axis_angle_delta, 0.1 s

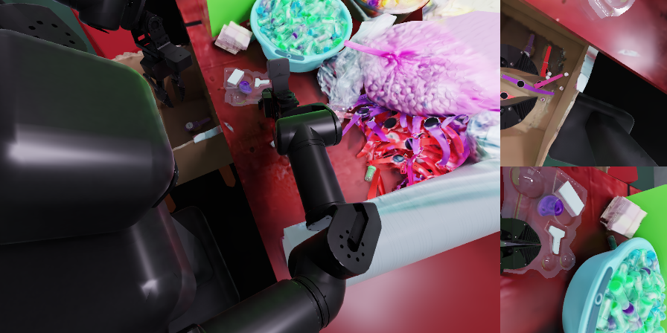R 438 281 19, 19 75 -64, 97 -24 0, 0. L 173 373 34, -4 -29 -96, -93 -35 14, 30. Camera 153 -173 751, 16 33 -93, 90 -44 0

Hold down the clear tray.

right position: 0.0 0.1 -0.4; rotation: -0.70 0.68 -0.23 0.5; gripper: 0.1
left position: 6.5 -2.5 3.3; rotation: -0.18 0.12 0.98 6.0; gripper: 3.1
